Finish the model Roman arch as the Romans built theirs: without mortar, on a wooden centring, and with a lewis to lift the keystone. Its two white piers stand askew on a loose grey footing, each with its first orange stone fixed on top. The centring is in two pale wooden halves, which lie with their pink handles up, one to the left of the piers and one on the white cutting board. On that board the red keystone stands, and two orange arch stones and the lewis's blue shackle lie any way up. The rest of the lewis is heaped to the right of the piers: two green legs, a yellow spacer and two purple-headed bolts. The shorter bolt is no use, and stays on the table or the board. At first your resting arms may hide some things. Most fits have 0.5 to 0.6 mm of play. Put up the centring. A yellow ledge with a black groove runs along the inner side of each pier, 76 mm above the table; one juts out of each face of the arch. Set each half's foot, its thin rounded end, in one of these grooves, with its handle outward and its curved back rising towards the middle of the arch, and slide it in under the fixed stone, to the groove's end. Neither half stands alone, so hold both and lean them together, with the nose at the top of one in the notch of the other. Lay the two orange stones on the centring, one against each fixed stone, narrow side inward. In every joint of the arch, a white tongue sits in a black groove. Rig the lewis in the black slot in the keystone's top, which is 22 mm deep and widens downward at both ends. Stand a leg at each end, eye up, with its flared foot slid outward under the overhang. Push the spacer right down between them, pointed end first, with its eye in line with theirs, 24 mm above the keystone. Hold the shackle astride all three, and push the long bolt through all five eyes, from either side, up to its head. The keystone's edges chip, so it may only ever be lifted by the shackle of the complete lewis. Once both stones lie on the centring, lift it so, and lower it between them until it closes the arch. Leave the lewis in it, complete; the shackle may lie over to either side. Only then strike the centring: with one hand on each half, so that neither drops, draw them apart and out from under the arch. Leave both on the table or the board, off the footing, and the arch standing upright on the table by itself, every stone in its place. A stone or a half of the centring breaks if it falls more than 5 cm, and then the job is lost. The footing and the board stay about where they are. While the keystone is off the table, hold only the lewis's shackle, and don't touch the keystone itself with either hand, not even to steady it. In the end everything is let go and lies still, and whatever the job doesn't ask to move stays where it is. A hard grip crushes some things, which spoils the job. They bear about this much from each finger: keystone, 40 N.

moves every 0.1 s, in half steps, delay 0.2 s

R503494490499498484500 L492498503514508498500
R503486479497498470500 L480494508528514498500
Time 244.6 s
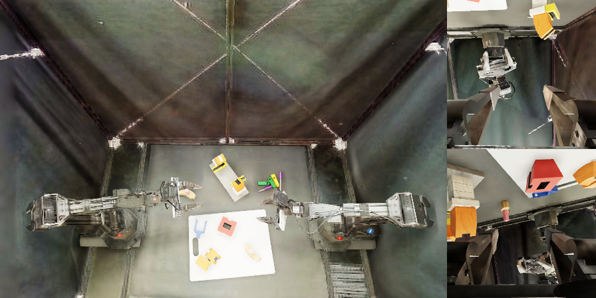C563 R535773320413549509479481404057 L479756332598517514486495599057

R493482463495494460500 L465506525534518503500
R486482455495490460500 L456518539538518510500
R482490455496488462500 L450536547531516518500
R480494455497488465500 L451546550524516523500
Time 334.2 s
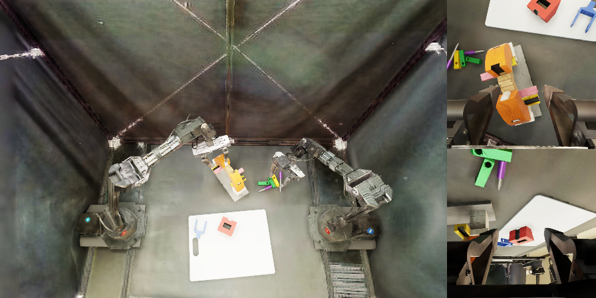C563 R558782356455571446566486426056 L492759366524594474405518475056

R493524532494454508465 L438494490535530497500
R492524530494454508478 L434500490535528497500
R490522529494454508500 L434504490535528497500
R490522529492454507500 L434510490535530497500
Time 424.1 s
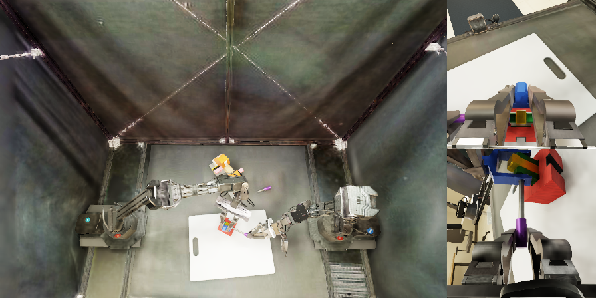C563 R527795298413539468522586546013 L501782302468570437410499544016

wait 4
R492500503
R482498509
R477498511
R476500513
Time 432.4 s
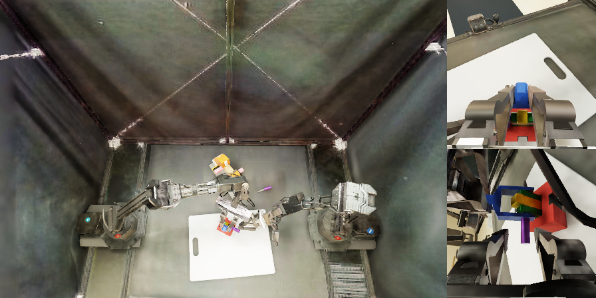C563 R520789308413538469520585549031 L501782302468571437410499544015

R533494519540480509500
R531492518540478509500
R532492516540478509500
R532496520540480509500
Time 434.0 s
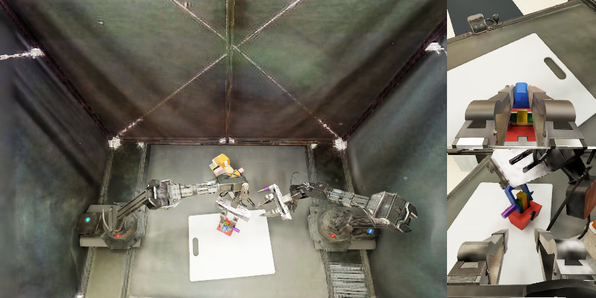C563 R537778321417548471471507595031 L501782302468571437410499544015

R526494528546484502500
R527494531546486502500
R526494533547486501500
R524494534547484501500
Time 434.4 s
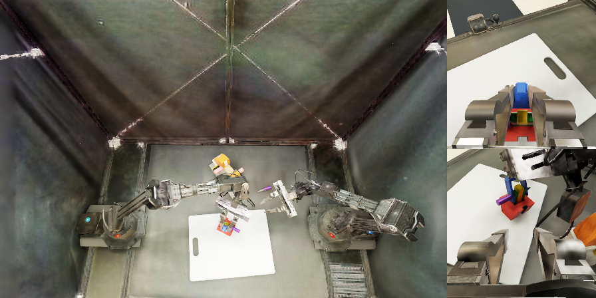C563 R543775325419553477461478589031 L501782302468571437410499544015

R524494534546484498500
R525498535545484495500
R524502534543484494500
R524498534545484495500
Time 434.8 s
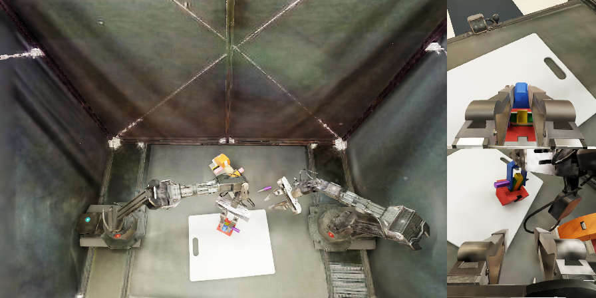C563 R547774330421559484452457576031 L501782302468571437410499544015

R524492534546484496500
R524488536547484494500
R524492536546484492500
R525496539546482492500
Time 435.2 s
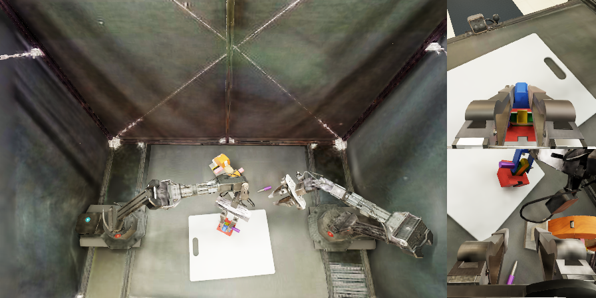C563 R552772333423564492444440558031 L501782302468571437410499544015

R524498536546482489500
R524498536544482488500
R524496536544482488500
R524498536543480485500
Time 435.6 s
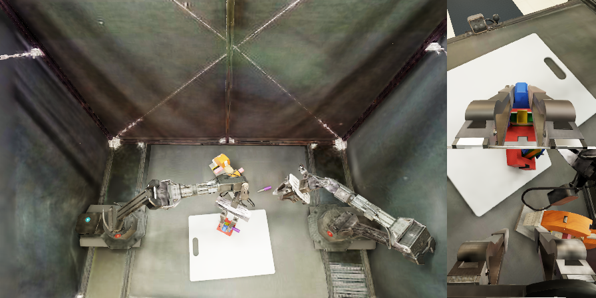C563 R556772337427569500435432534031 L501782302468571437410499544015

R524498538541480484500
R522498537542480483500
R522498537540480482500
R523498536540478482500
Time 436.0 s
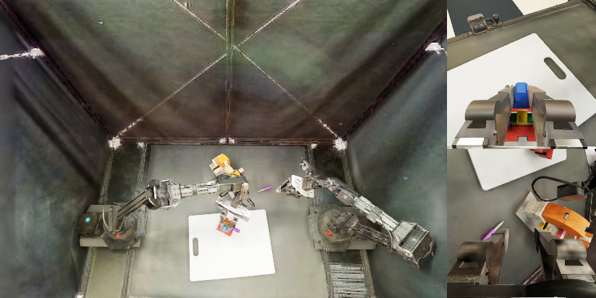C563 R561771342433574509427432509031 L501782302468571437410499544015

R521498535540476482500
R521498535539476479500
R521496535537476478500
R519494534537476478500
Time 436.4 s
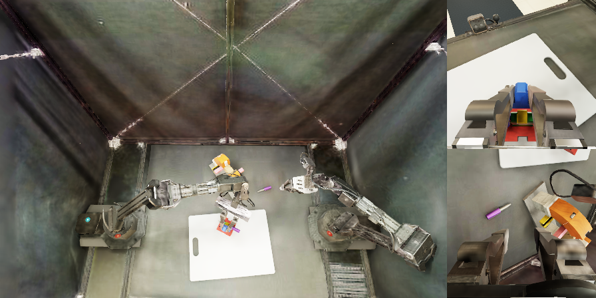C563 R565771345439578517421441484031 L501782302468571437410499544015

R518496531537474478500
R517496528536474477500
R515496528536474477500
R515496528536472477500
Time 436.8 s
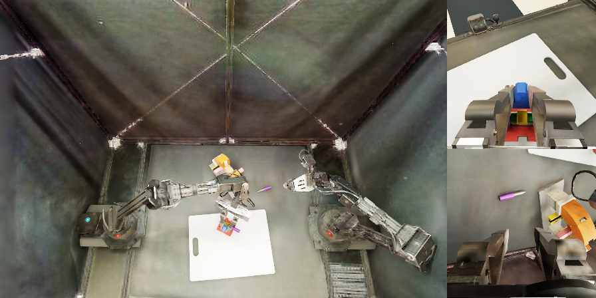C563 R569771349447581525418457462031 L501782302468571437410499544015

R513494529534470476500
R514496527532472476500
R511498523529474477500
R506500519521480484500
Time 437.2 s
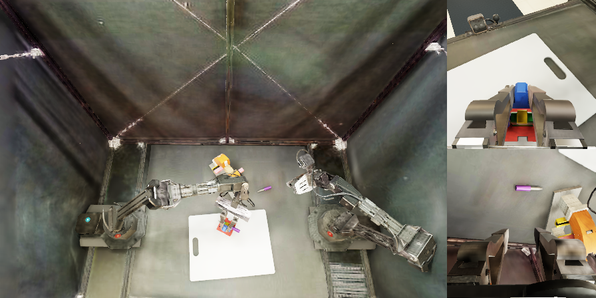C563 R572771352452582531421475445031 L501782302468571437410499544015

R505498518518484486500
R506498521518486486500
R508498520516486486500
R506498521515488487500
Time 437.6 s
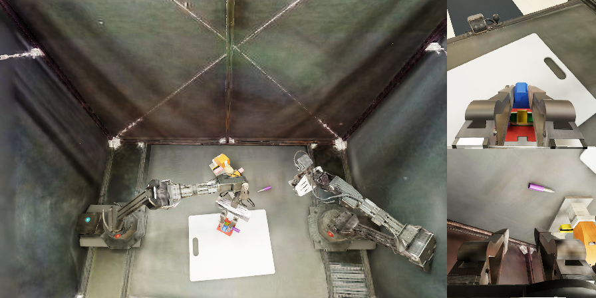C563 R574771354457583537426491434031 L501782302468571437410499544015

R501498516511492492500
R498498513507494495500
R496498509504496497500
R496498509
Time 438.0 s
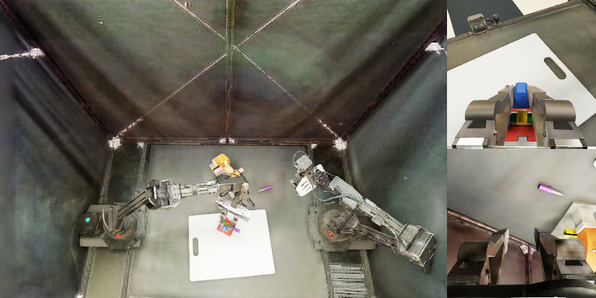C563 R576771355459583539428498430031 L501782302468571437410499544015

R496498509
R496500509
R496500507
R496498505
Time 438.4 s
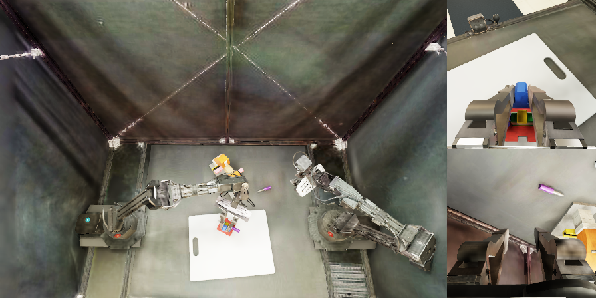C563 R576771356459582539429499429031 L501782302468571437410499544015

R500498504
hold
hold
hold
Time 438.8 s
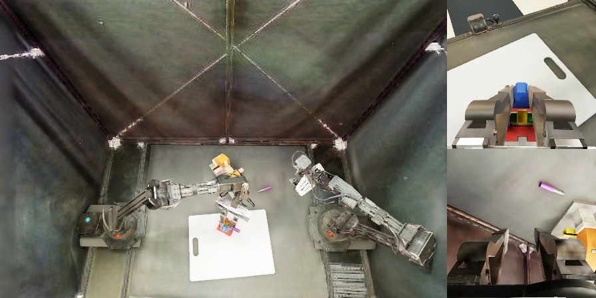C563 R575770356459582540430499429031 L501782302468571437410499544015

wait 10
L502484501499500497490
L504466500500500496490
L504448502
L501434503
L502414510500486496490
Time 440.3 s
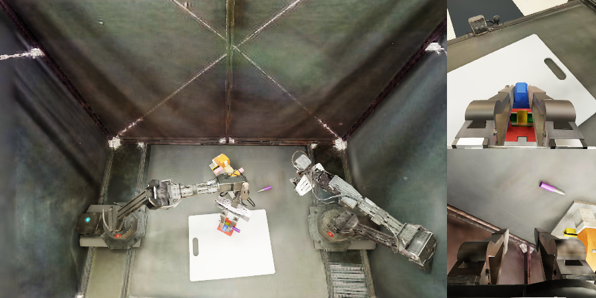C563 R575770356459582540429499429032 L501780302468571437410499544015

L505398516500472496490
L508390533498462495490
L510390547496460494490
L509398558494460495490
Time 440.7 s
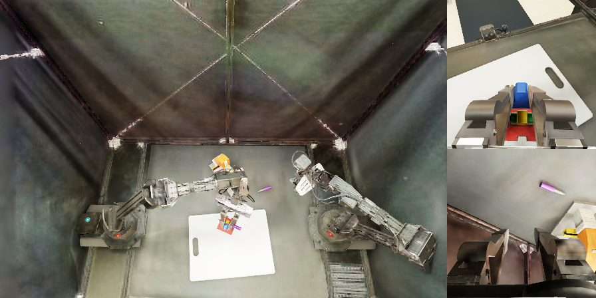C563 R575770356459582540429499429032 L502769303474570434406498535015

L508402562491462496490
L507414568488464497490
L510424570487464498490
L510426576487464496490
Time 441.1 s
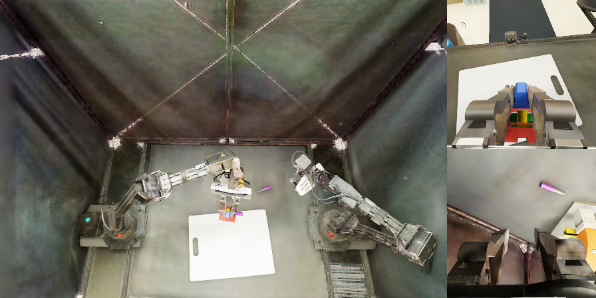C563 R575770356459582540429499429032 L504755312490567427401498512016

L506428579487464496490
L505434580487466494490
L504436582486468493490
L504442582484468492490
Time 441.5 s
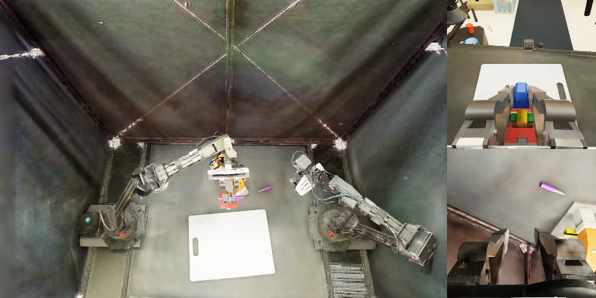C563 R575770356459582540429499429032 L506744324507561421401499490016

L504452582483470494490
L503468562489478495490
L502472563487478494490
L505472567486476493490
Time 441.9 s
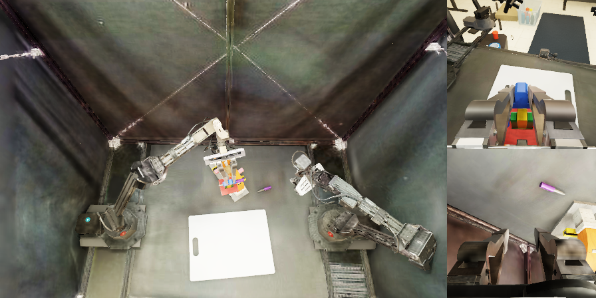C563 R575770356459582540429499429032 L507734339525554419404500471016

L504476560487478494490
L501478570487478491490
L501480574485476490490
L500484563488480492490
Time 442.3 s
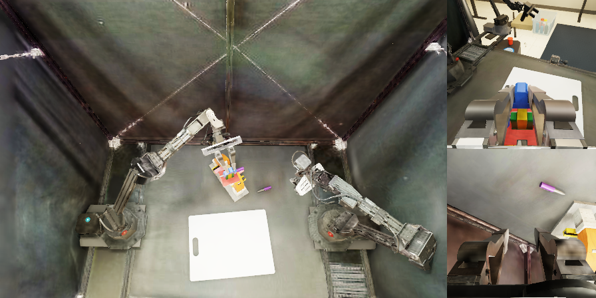C563 R575770356459582540429499429032 L508730349536547419408501460016

L500492560488480492490
L500502554487482494490
L500506549487484494490
L498506546487486494490
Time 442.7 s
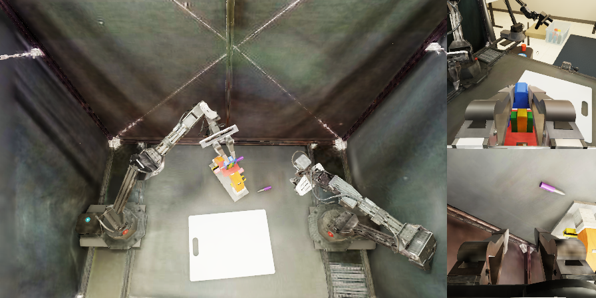C563 R575770356459582540429499429032 L508729358546541421413501450016

L498506535491490496490
L497510523493494496490
L499514515495496497490
L500514513
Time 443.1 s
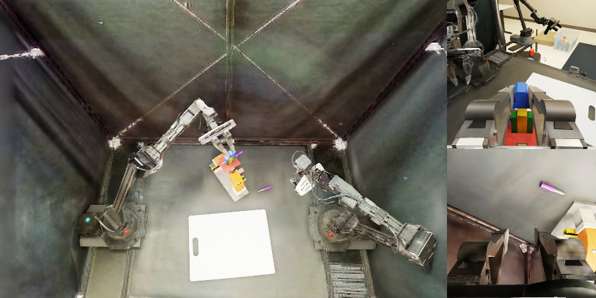C563 R575770356459582540429499429032 L508730364552537423417501445016

L499512511
L497516514
L497516514
L497512514
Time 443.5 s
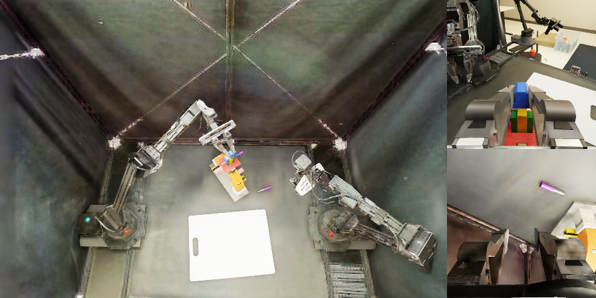C563 R575770356459582540429499429032 L508733365552535422417501445015

L497508512
L497504510
L498504508
L497502510
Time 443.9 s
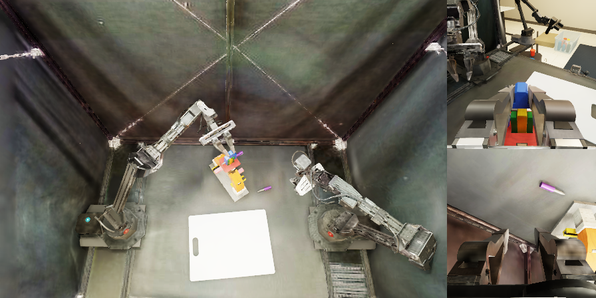C563 R575770356459582540429499429032 L508735365552535422417501444015

L498502508
L496500507
L498500504
hold
hold
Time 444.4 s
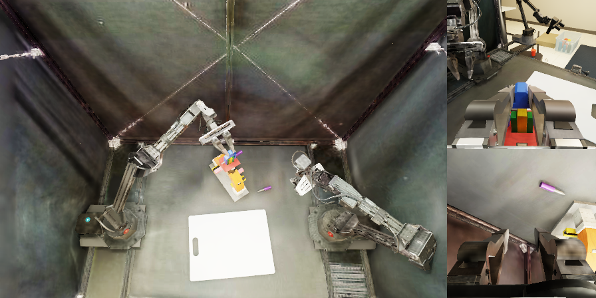C563 R575770356459582540429499429032 L508735367553535423417500444015

hold
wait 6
L500508500
L500518500
L500522500
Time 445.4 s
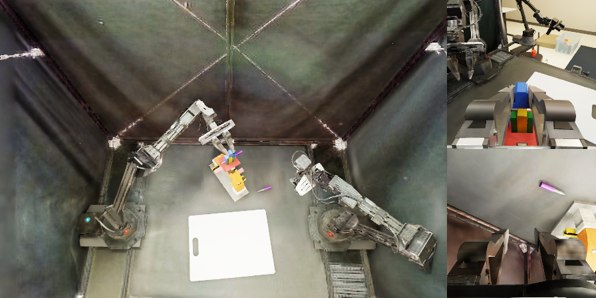C563 R575770356459582540429499429032 L508735366553534422417500444015

L497524501498500499490
L497522501
L496516500
L496512500
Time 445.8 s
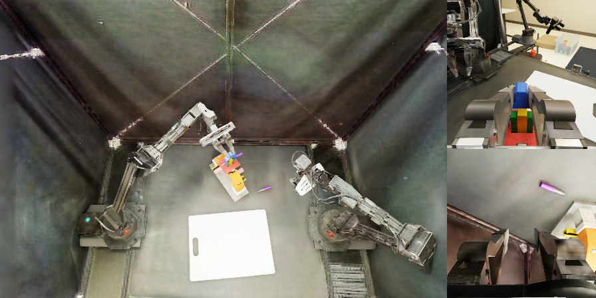C563 R575770356459582540429499429032 L508740367553533422417499444015

L497512501
L497508501
L496508500
L496504500
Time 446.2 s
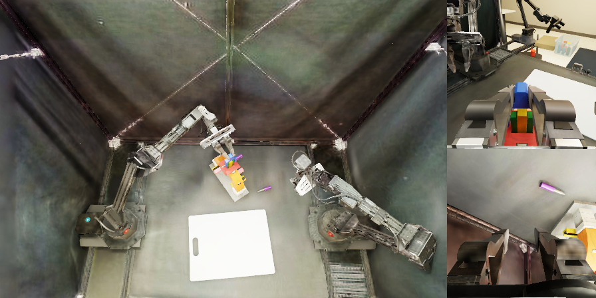C563 R575770356459582540429499429032 L508744367553532421417499444015

L496504500
L496506500
L496506500
L497506501
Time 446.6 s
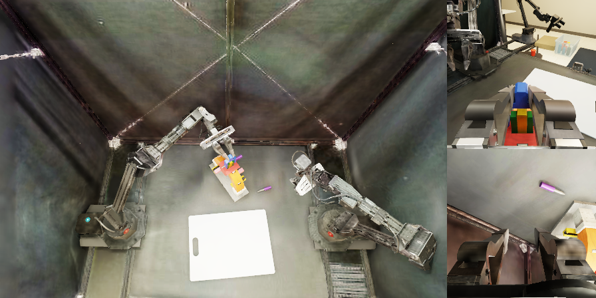C563 R575770356459582540429499429032 L508746367553532421417499444015

L497504501
L498504499
L498506499
hold
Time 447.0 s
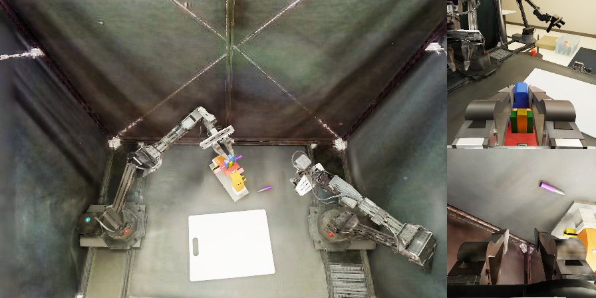C563 R575770356459582540429499429032 L508746367553531422417500444015

L498504499
L500504500
L500504500
L499504502
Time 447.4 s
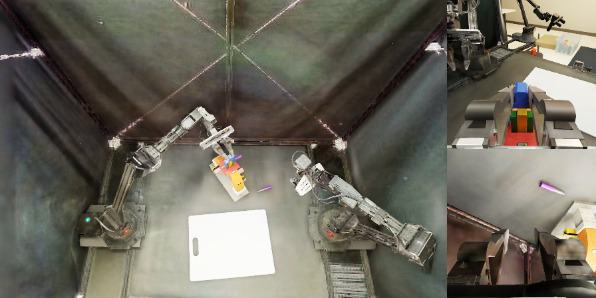C563 R575770356459582540429499429032 L508746367553532422417500444015

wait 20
R496494500501484507500 L500502500500500500514
R493488501502470514500 L500500500500500500508
R481488511501466521500 L501498498500500500512
R470492516497464523500 L501494498499500497505
R455498520495464524500 L502494496499500497510
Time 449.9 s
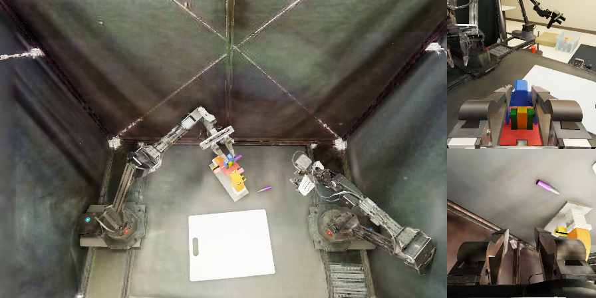C563 R574769357451580535440499420032 L507747367553534422417500444025

R448498524496464527500 L501494498499500497507
R438500526496462527500 L496490509
R433504527497462525500 L490488520
R430508530497462525500 L481476535
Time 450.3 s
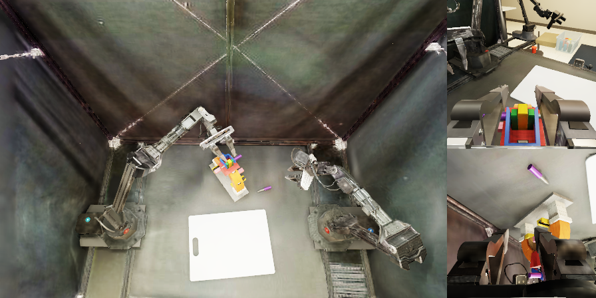C563 R567770361433572518466493406032 L508747367553533422417501444034

R425510530498460526500 L471466546
R424512532497462525506 L473464538496488507500
R422510531497462525506 L477470524496478513500
R446504518498474517500 L488474510497482510500
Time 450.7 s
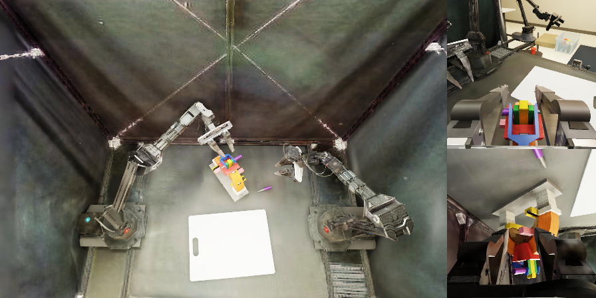C563 R555773368422563500492489401034 L504743372554533422418498443034

R446504511498472517500 L489474504498476513500
R435506515501464521500 L488482505497468519500
R426510515501458525500 L484484510497460523500
R428508511501456525500 L481486511497458523500
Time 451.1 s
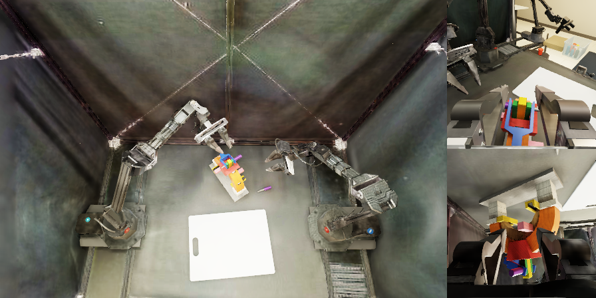C563 R545777373418555485511490401037 L503741374561536430428489432034

R432506507499456524500 L480490508498458521500
R438502503501456525500 L479496506499458520500
R448496497503456526500 L478500505501458521500
R454488489503456526500 L479506503501458521500
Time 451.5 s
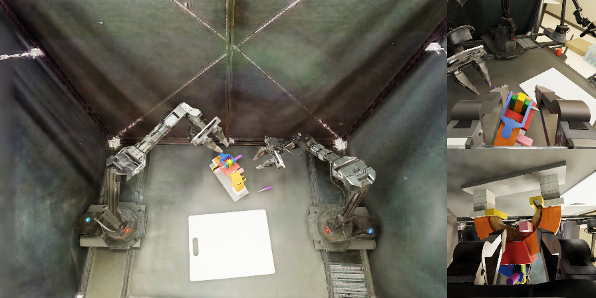C563 R535781376418546466534492406037 L501740375570543443446481418034

R460490476501468521500 L479510498502456519500
R461494465500478513500 L478514496503456517500
R473490469500488509500 L477520489505458518500
R483482480499494506500 L477526484505458516500
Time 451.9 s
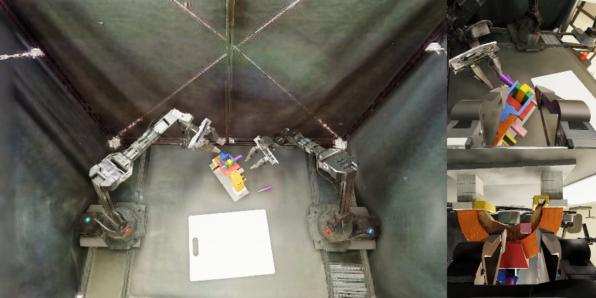C563 R529783376422537449554498416037 L498742376578552464472476407034

R494480490 L475532483506458514500
R495482491 L472538480508458515500
R496480494 L470548479509456513500
R496480494 L470554474511456510500
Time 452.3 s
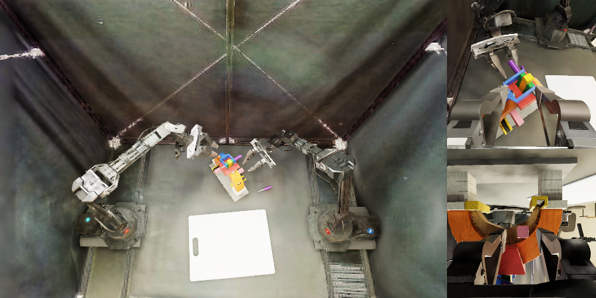C563 R526784373423536447556498417037 L493746374579560489503478402034

R496484494 L468566471514458507500
R498486495 L464572469517460506500
R497488496 L477552480512474503500
R498492495 L479554479513480500500
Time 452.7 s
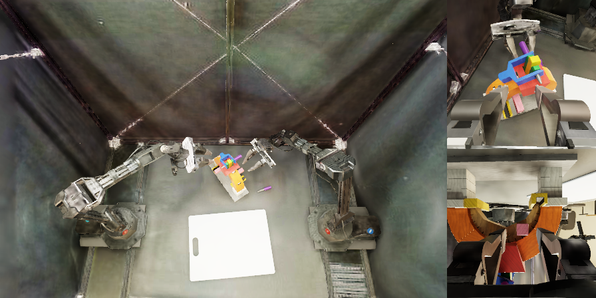C563 R526783373423535446557498418037 L487755369576563515531486406034

R501496498 L475566479515476496500
L478568476515476496500
L486572475517480493500
L489576481520484492500
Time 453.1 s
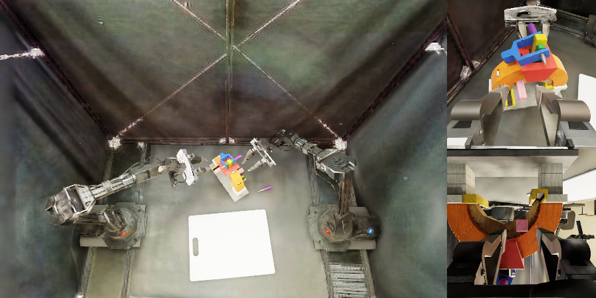C563 R526782373423535446557499418037 L484764365575559531544492410034

L490576484517486493500
L495560488513492497500
L503552495515494492500
L509550500515492487500
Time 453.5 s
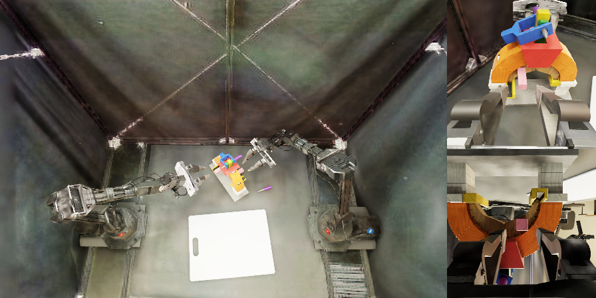C563 R526781373423535446557499418037 L482773362575550544552497415034

L512546499516494486500
L511536496512498490500
L512524499507500495500
L512518503504500497500
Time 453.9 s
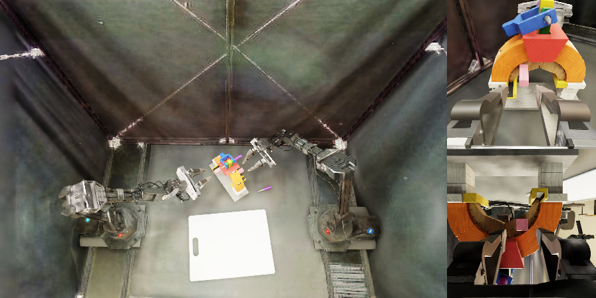C563 R526781373423535446557499418037 L484779363576539551556498417034

L513516504503502499500
L517512506504502497500
L519508507
L520506510504500495500
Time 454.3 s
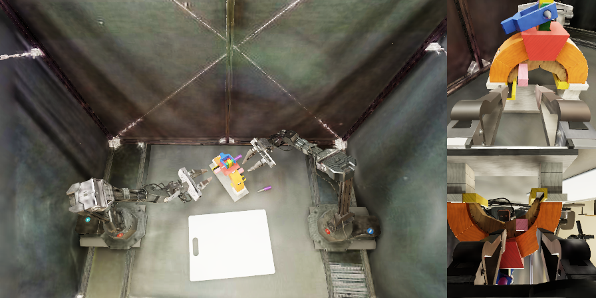C563 R526781373423535446557499418037 L486780363577536552557499418034

L514504507
L509504504
L506504501
L506504501
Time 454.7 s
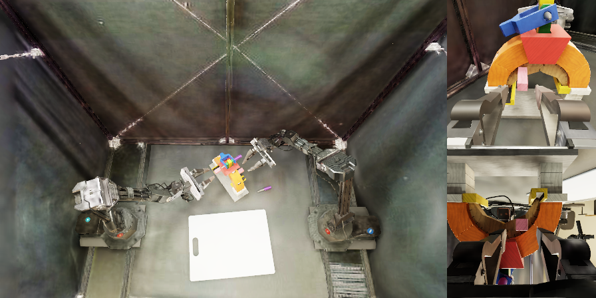C563 R526781372423535446557499418037 L487780364577534553557499418034

L506504501
L505504503
L504504500
hold
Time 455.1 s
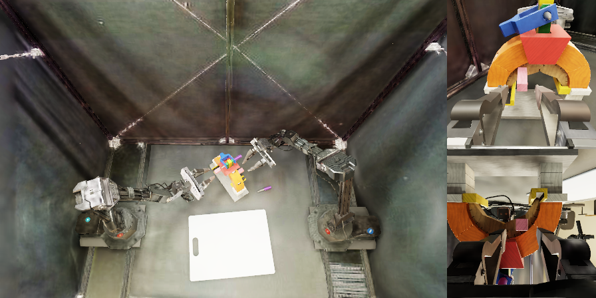C563 R526781372423535446557499418037 L488781364578534553557499418034

hold
hold
hold
hold
